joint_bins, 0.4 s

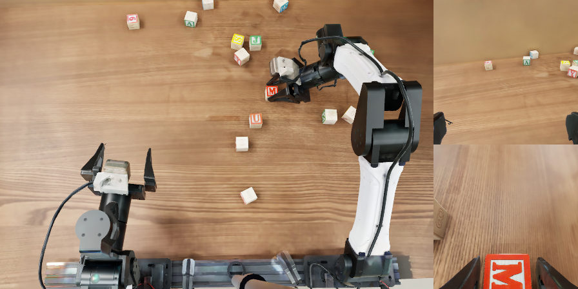R joints 2 140 104 -55 -50 -90, 452 -106 26, -3 77 -64, 100 2 -2, 42. L joints -1 1 1 -5 5 4, 243 232 181, 99 -11 -8, -12 -99 -7, 94. Camera 21 46 902, 31 0 -95, -2 -100 0

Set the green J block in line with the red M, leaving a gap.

129 128 136 123 128 129 168 128 128 128 128 128 128 255
